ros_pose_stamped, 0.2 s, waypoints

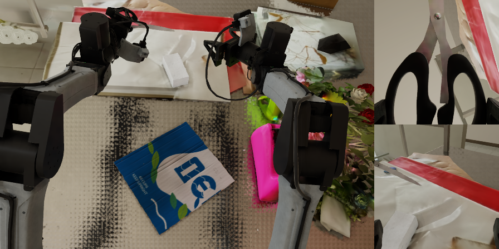R 645 -157 180, 76 61 -21, 63 -78 -1, 98. L 666 129 186, 97 -15 -18, -12 37 -92, 85. Camera 10 -3 714, 53 -9 -84, -1 -100 9
right_pose: {position: {x: 0.6453, y: -0.1573, z: 0.1802}, orientation: {x: -0.735, y: -0.254, z: -0.591, w: 0.213}}
right_gripper: {position: 0.0982}
left_pose: {position: {x: 0.6660, y: 0.1286, z: 0.1862}, orientation: {x: -0.390, y: 0.663, z: -0.404, w: 0.495}}
left_gripper: {position: 0.0847}

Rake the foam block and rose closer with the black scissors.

right_pose: {position: {x: 0.6453, y: -0.1573, z: 0.1803}, orientation: {x: -0.735, y: -0.254, z: -0.591, w: 0.213}}
left_pose: {position: {x: 0.6702, y: 0.1447, z: 0.1798}, orientation: {x: -0.400, y: 0.661, z: -0.395, w: 0.497}}
left_gripper: {position: 0.0430}
